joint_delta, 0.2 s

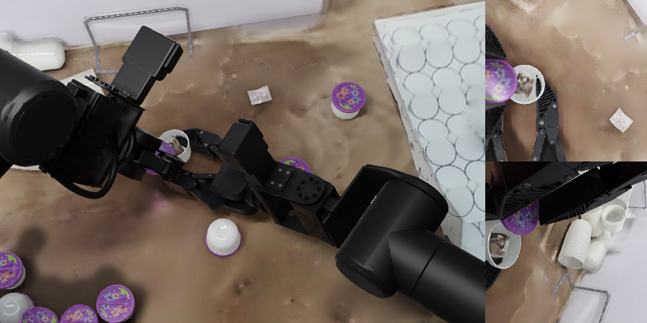R joints -22 -15 48 -76 -21 12 7, 526 86 14, 60 67 -42, 75 -67 0, 40. L joints -64 34 -70 -87 81 71 18, 502 109 61, 26 -22 -94, -67 -74 -1, 47. Camera 157 61 828, 38 -8 -92, -19 -98 0

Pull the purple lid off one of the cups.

R500500500500500500500499 L527548503446506487511497
